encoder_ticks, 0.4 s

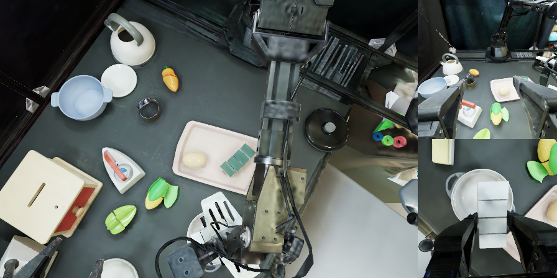R joints 20 34 -27 -15 75 59, -144 58 117, 20 21 -96, 82 -58 4, 37. L joints 8 -52 74 5 -21 -4, 37 178 260, 10 -99 -2, -99 -10 1, 68. Camera -101 10 698, 11 -20 -97, -87 -49 0
2273,2434,1737,1874,2907,2718,37,2138,1452,2894,2101,1811,1997,68

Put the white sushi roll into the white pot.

2276,2433,1734,1875,2886,2717,29,2138,1452,2894,2101,1811,1997,68
